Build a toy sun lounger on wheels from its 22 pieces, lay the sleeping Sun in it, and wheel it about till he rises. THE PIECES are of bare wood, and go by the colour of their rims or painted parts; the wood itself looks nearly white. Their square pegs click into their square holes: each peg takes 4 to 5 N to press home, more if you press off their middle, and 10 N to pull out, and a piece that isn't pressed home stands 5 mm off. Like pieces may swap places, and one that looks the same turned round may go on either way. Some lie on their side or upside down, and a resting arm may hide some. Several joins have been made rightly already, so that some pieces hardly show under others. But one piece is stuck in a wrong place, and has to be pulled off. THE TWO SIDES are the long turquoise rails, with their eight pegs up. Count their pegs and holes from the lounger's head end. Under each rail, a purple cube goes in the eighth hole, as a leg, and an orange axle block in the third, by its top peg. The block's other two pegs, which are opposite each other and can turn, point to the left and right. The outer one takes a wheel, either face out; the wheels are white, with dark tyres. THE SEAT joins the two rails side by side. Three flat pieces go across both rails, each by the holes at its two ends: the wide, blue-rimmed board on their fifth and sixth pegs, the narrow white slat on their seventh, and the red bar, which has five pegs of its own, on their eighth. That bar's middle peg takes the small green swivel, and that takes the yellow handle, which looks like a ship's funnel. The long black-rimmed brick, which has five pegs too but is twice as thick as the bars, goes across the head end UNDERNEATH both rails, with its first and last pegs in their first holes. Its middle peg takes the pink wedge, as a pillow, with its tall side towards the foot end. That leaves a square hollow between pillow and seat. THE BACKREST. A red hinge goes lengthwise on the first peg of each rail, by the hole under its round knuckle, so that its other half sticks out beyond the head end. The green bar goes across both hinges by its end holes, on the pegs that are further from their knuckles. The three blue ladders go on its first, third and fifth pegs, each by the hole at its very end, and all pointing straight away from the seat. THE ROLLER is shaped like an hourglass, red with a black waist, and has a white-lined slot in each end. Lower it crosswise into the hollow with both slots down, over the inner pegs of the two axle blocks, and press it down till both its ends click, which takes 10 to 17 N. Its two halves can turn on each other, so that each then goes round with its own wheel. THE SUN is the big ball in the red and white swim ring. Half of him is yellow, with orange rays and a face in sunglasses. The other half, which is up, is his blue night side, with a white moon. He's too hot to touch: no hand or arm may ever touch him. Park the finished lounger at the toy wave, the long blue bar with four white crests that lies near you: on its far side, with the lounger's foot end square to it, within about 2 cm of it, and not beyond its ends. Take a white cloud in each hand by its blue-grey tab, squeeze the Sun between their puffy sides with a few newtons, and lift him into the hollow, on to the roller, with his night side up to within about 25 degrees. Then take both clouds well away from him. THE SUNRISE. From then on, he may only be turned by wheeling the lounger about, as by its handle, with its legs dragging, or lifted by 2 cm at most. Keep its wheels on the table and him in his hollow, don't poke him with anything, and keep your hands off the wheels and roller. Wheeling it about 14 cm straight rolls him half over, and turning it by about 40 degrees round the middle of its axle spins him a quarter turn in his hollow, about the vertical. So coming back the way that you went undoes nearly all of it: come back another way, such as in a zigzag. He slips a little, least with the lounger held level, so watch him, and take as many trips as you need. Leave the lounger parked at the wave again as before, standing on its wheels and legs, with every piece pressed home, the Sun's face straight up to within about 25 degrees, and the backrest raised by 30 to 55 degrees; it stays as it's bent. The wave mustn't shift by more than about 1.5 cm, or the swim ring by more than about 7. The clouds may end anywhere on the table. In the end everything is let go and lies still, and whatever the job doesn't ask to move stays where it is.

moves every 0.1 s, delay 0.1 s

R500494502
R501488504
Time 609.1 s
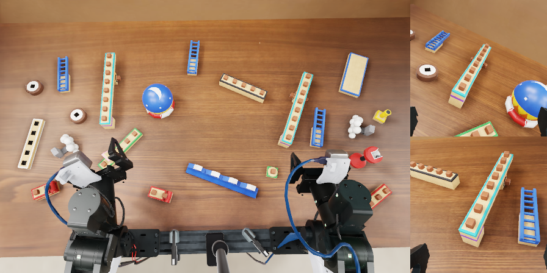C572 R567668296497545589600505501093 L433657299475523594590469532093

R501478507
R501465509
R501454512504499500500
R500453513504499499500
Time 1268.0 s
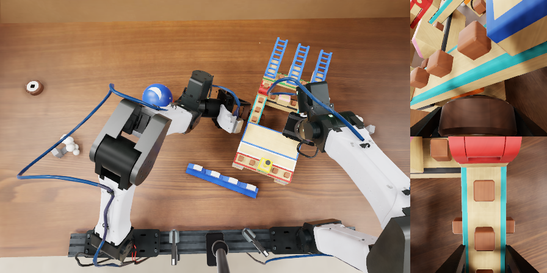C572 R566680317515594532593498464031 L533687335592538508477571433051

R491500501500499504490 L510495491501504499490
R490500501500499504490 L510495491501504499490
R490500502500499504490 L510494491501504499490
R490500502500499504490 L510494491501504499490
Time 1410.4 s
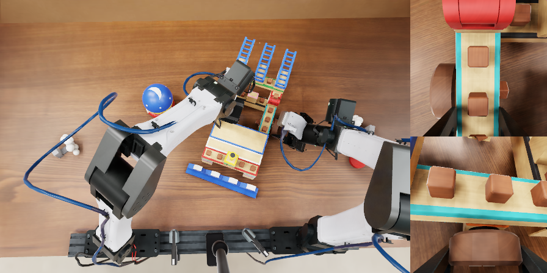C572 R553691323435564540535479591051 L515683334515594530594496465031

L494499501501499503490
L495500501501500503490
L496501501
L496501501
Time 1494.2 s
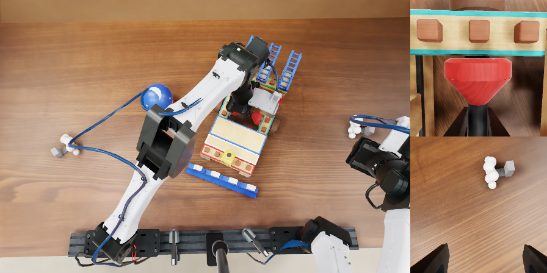C572 R596653294527582551589500454060 L533685332530594487459501409013

hold
hold
hold
hold
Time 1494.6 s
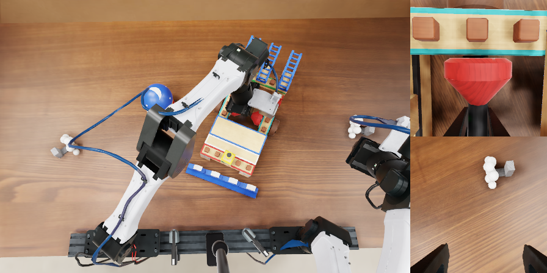C572 R596653294527582551589500454060 L532686332530595487459500409013

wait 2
L500501501
L500504501
L500507501
L499508500
L499509500499500501490
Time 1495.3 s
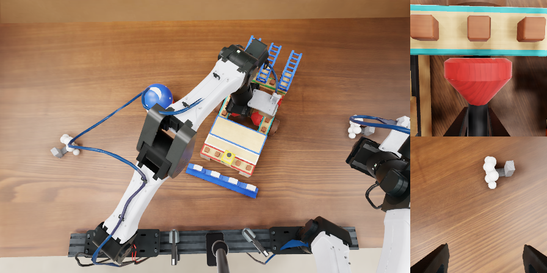C572 R596653294527582551589500454060 L533687332530595487459501409013

L499510500
L499511500
L500512500
L500512500
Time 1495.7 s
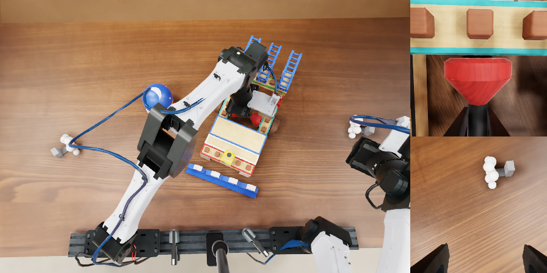C572 R596653294527582551589500454060 L533689332530595487459500409013

L499513500499501501490
L498516498498501502490
L497518498497501502490
L497520498497501503490
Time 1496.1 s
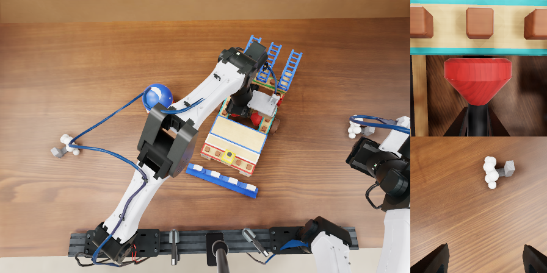C572 R596653294527582551589500454060 L533690333530595488459501409013

L497520498497500503490
L497520497497500503490
L497520497497500503490
L497520498497500503490
L497520498497500503490
L497520497497500503490
L496518497497500503490
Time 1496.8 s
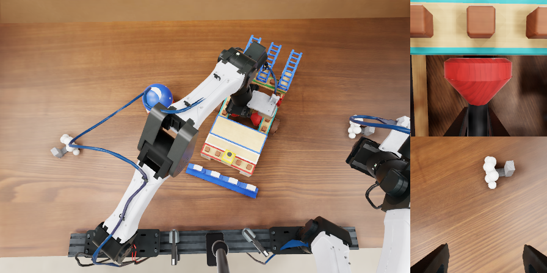C572 R596653294527582551589500454060 L533693333530595486458500409013

L497509498
L497505498
L497505498
L497505498
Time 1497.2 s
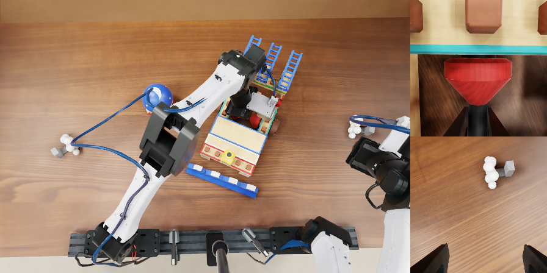C572 R596653294527582551589500454060 L533694333530594486458499409013

L497505498
L497505498
L497505498
L497505498
L497504498
L497504498
L497504499
L497507498
L497510497499500503490
L497510496499500503490
L496513496498500503490
L494516497498500504490
L494517496498500504490
L495517496498500504490
L494517496498500504490
L494517496498500504490
L494517496498500504490
L495517496498500504490
L495517495498500504490
L494517496498500504490
L494517496498500504490
L494516496498500504490
L494516496498500504490
L494516496498500504490
L494516496498500505490
L495516495498500504490
L494516496498500504490
L494516496498500505490
L494516496498500505490
L494516496498500504490
L494516497498499504490
L494516496498499505490
L496511496498500504490
L498506496499500503490
L500501499500500501490
L500497500
L500497500501500500517
L500497501501500500517
L500497500500500500514
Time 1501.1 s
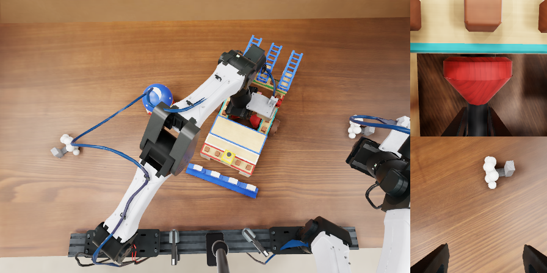C572 R596653294527582551589500454060 L533694333529594485458499409022

L501493500
L503493501
L503493501
L502493501
L502493502
L502493502
L502493502
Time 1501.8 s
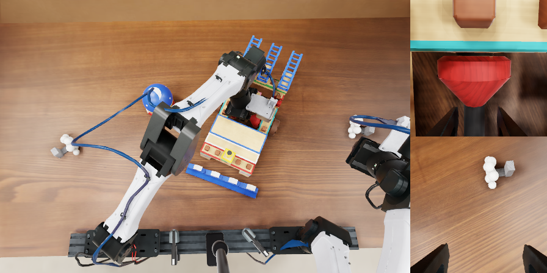C572 R596653294527582551589500454060 L532695332529595485458498409029

L502493502
L503493502
L503494502
L503494502
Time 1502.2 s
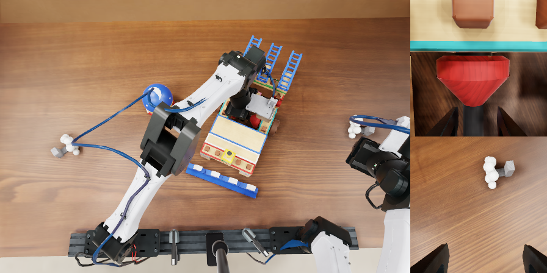C572 R596653294527582551589500454060 L532695332528595485458498409029

L502495503
L502495502
L502495502
L502495501
L502496501
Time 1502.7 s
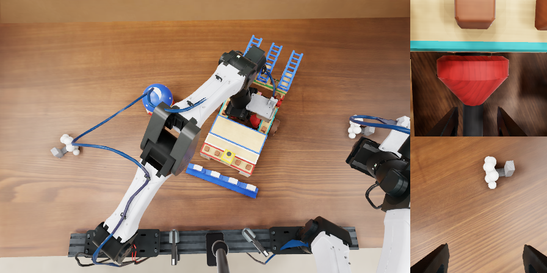C572 R596653294527582551589500454060 L532694332528595485458498409029

L501497500
L501497500
L501497500
L501497500
L501497500
L501497500
L501497500
L500497500
L500497500
L501497500
L501492499
L502487499
L501478499
L502470501
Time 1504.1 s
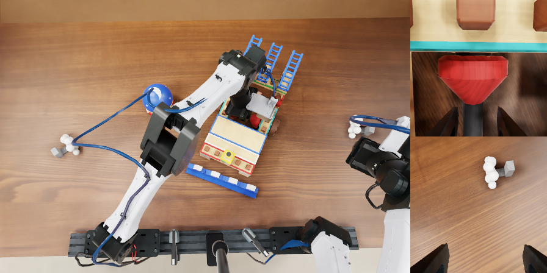C572 R596653294527582551589500454060 L532693332528595485458498409029

L503463502
L503459502
L504461503
L503469502
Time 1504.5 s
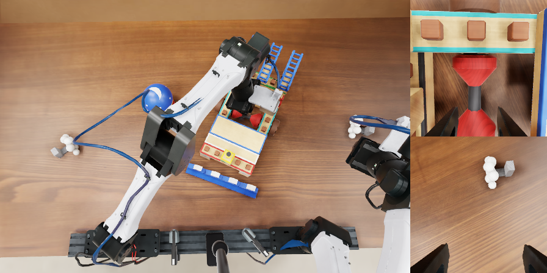C572 R596653294527582551589500454060 L532680332529595486458499409029

L503490501
L502512500
L501523498496500503500
L500521497496500503500
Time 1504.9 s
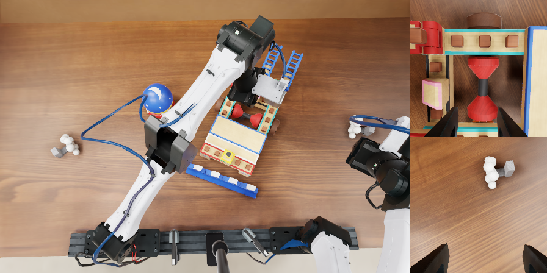C572 R596653294527582551589500454060 L533670333532594489458504409029

L500517497496500503500
L499517496496500503500
L500516497496500503500
L500510498498500502500
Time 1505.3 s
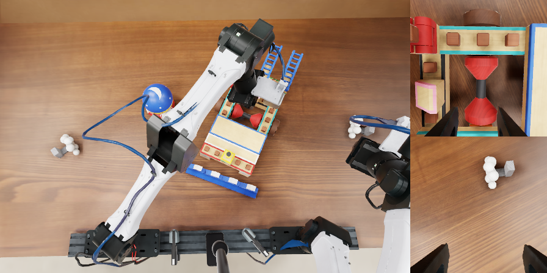C572 R596653294527582551589500454060 L533673333530594487458502409029

L501503499
L502497500
L501497500
L500498500
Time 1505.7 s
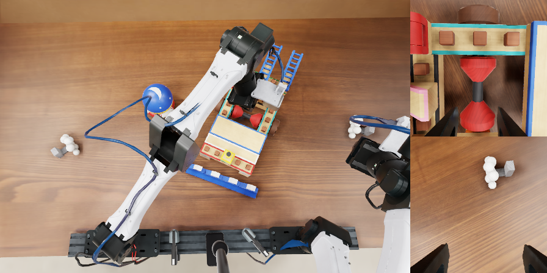C572 R596653294527582551589500454060 L533675333529595486458500409029

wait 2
R492498505501495500500 L493492512503495498510
R483496512501490500500 L487485524505490497510
R483496511501491499500 L487484522505491497505
R480494513502489499500 L474479524504487499500
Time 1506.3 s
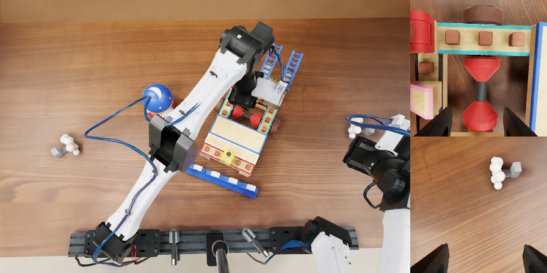C572 R593653296524582552591500459060 L533675335531594488461501408039

R476492516503487498500 L465474521502485500500
R472492518503486499500 L460469521503483500500
R469492517504485499500 L457466521503482500500
R467493515504485499500 L455468519503481501500
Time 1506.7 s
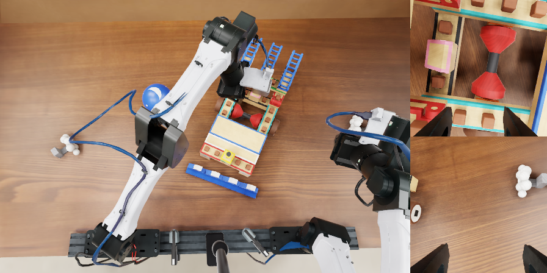C572 R584653300515581557597500475060 L524672341532595492474500403039

R469495513503486499500 L459474517502483501500
R467497510503486500500 L458478515501482502500
R465499509503486500500 L456479514501481502500
R468502507502487500500 L458479512502482502500
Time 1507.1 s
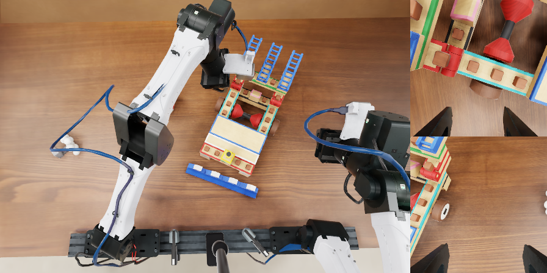C572 R572651305504578563600500494060 L512667346531595497492499400039

R466506503501487500500 L456477513503482501500
R464508501501486500500 L454477511503481501500
R466508500500487500500 L458479509502482501500
R466508497500487500500 L456480508502482502500
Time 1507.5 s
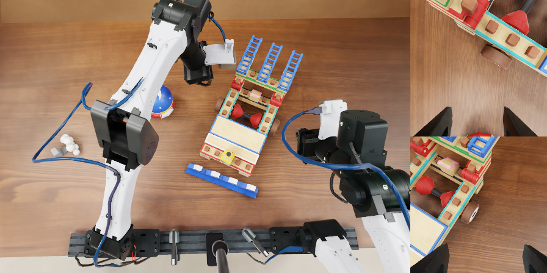C572 R560651307492576565599500513060 L499664350530595502511498401039

R464509496501486500500 L455481508502481502500
R467510495501488500500 L459482507502483502500
R467512492500488500482 L457481508502482502500
R465512489501487500482 L456481507502481501500
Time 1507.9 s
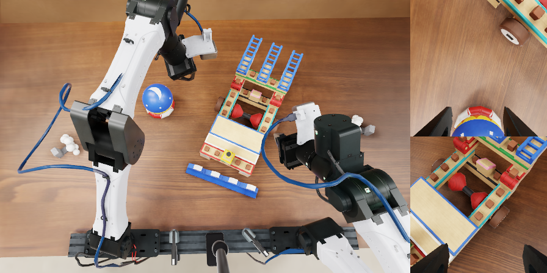C572 R546653305478574564595499532051 L486661353527596506530498405039

R468511489501487500491 L458482505502482501500
R469513486500487500500 L456481504502482502500
R467513485501487501500 L457480504502482502500
R468514484501487501500 L459482503502482502500
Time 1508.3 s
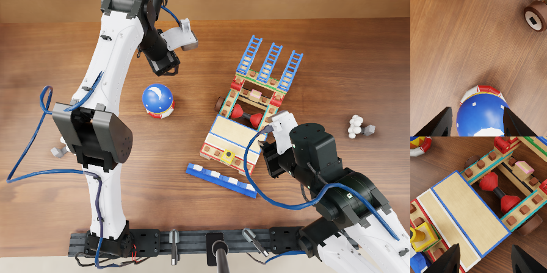C572 R535656302468572561588499547042 L475660356525596510545497411039

R471515482500488501500 L455481502502481502500
R472516480500488500500 L452479501502480502500
R477514483500490500500 L458481499502482502500
R483513485500492500500 L457482498502481502500
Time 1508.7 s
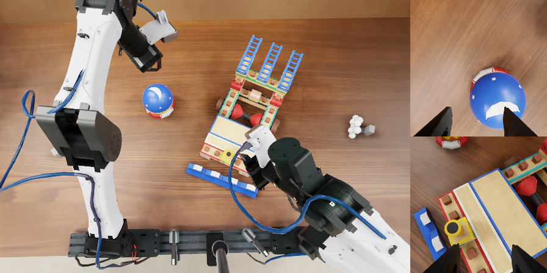C572 R524660295456571555579500562042 L463657357522597513561497421039

R486512487500494500500 L455482496502480502500
R489511489499495500500 L460483495502483502500
R495508494 L456486493502482503500
R499505498 L455488490501481503500
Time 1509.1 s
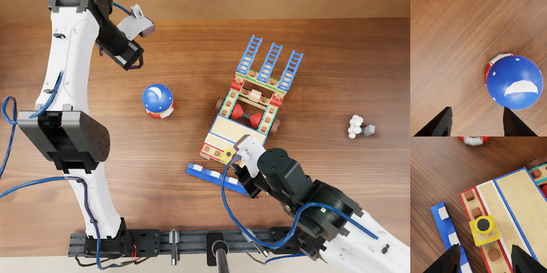C572 R519663291451570552573500568042 L451655358519597516574497433039

R500504499 L461489490502483502500
R499504499 L458490487502481502500
R499503499 L458492483502480502500
R500504498 L463492483502483503500
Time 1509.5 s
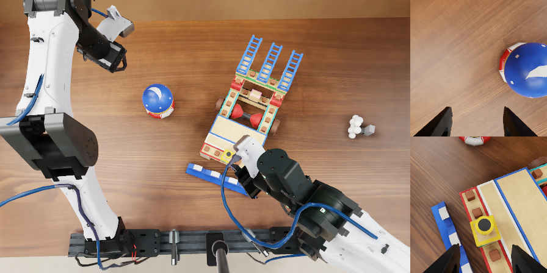C572 R518663291451570552573500569042 L440656355516597518585496447039

R500503499 L461494481502482503500
R500502500 L460496478502480503500
L464497479501482502500
L462497477501481503500
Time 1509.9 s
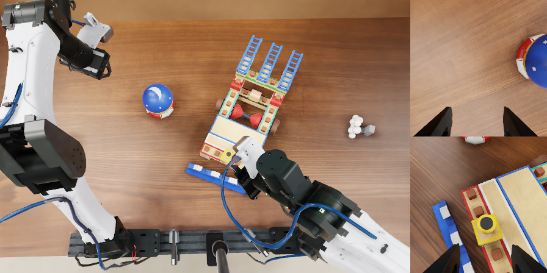C572 R518664291451570551573501569042 L429657350512597521593497464039

L462499475501480503500
L467499476501483503500
L466500474501482503500
L466502472501481503500
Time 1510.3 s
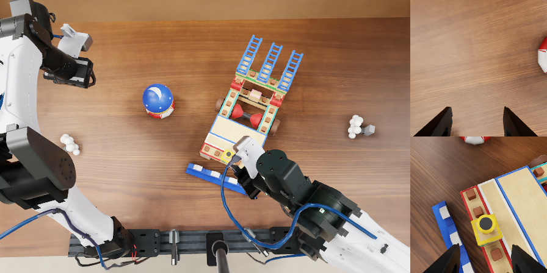C572 R518664291451570552573501568042 L419659345507597522598497481039

L470502473501482503500
L469503471501481503500
L469505469501480503500
L473504471501482503500
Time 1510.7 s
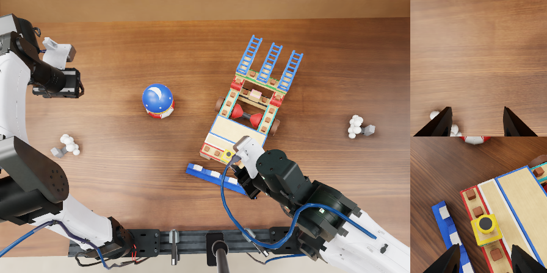C572 R518664291451570552573500568042 L410662338503597523600497499039

L472505468501481503500
L473508466501481503500
L476507468501483503500
L476509467500482503500
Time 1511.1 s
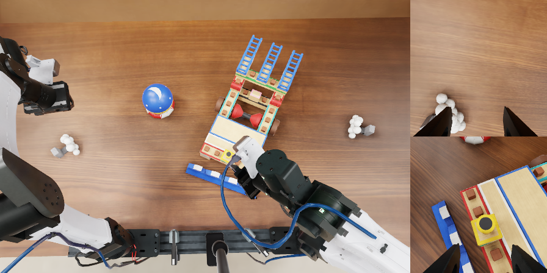C572 R518664291451570552573500568042 L403666329499597523598497518039

L477511465501481503500
L479510467500482503500
L480512465500481503500
L481514465501481503500
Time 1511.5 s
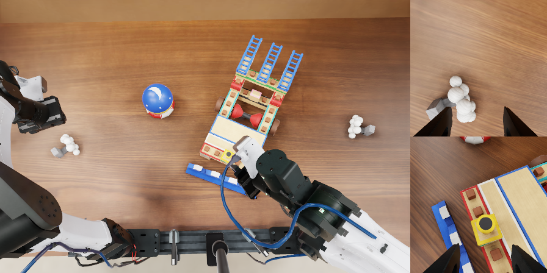C572 R518664291451570552573500568042 L397671321494597523594497535039

L483514465500482503500
L485513467499484503500
L488512472500486503500
L489511474500487503500
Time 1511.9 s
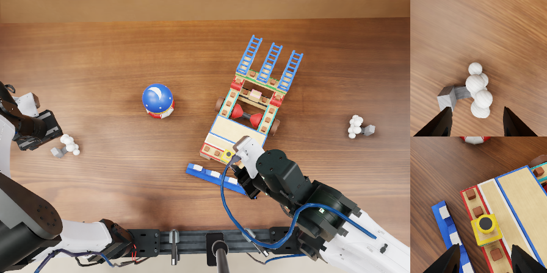C572 R518664291451570552573500568042 L392677312491597522587497550039

L491509477500489503500
L493505482500491503500
L494503483500493503500
L493503485500494504500
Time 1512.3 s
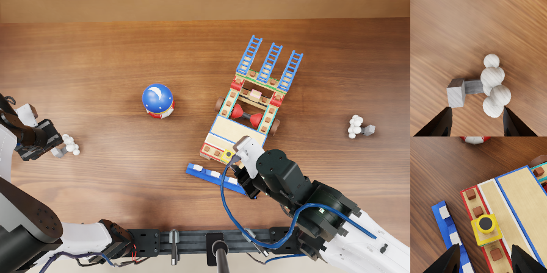C572 R518664291451570552573500568042 L391681308489597521582497557039

L493503484500494504500
L494504484499494503500
L494503484499494503500
L494503485500494504500
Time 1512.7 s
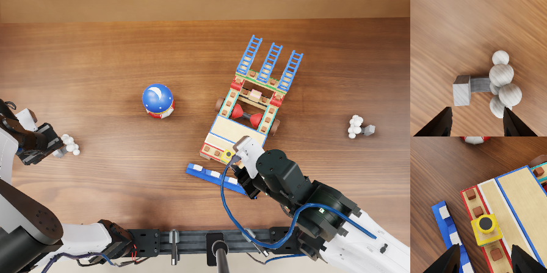C572 R518664291451570552573500568042 L390683306488597520579497561039

L495502487500495504500
L496499488500496503500
L495498491500497503500
L495497491500497503500
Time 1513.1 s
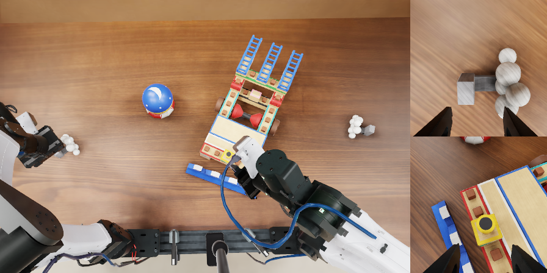C572 R518664291451570552573500568042 L390684304487597520578497563039

L496497492500498504500
L496497492500498504500
L497498493499498503500
L497499495
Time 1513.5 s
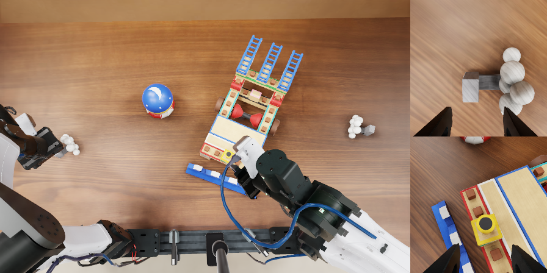C572 R518664291451570552573500568042 L389684303485597520577498564039

L499501497
hold
hold
hold
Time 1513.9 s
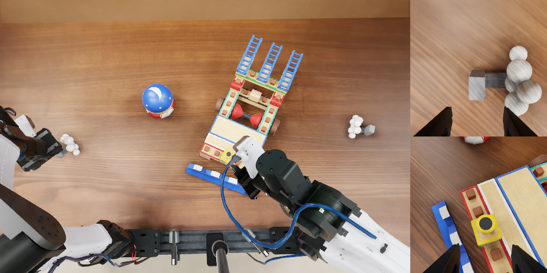C572 R518664291451570552573500568042 L388684302484597519576500565039

hold
R496500507
R491501514501500499500
R488502517
R487499519
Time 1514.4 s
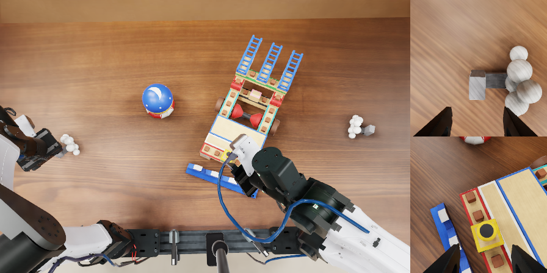C572 R516666293452571551573500568042 L388684302484597519576500565039

R491501513501500500500
R495503507
R499506502
R501510499499500499500
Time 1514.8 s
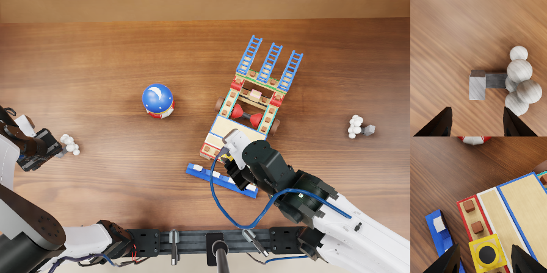C572 R513668296452571552573500568042 L388684302484597519576500565039

R504514498498500498500
R504515498498500498500
R504514499
R504516499
